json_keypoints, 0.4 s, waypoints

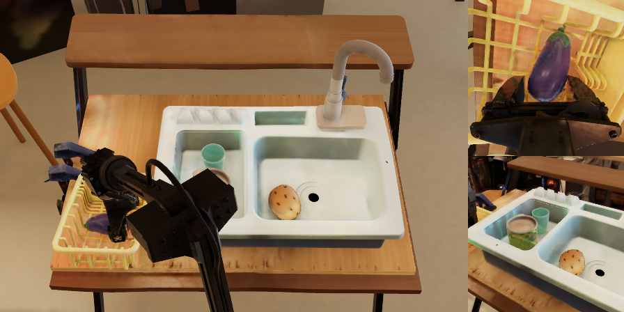R 260 182 38, 2 1 -100, 99 16 2, 46. Camera -229 -3 847, 60 -1 -80, -3 -100 -1
{"arm": {"points": [258.2, 181.5, 157.8, 227.5, 176.9, 37.3, 292.7, 187.7, 38.4]}}

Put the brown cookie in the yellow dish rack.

{"arm": {"points": [257.5, 171.3, 219.6, 225.4, 165.5, 99.6, 289.9, 175.7, 99.6]}}
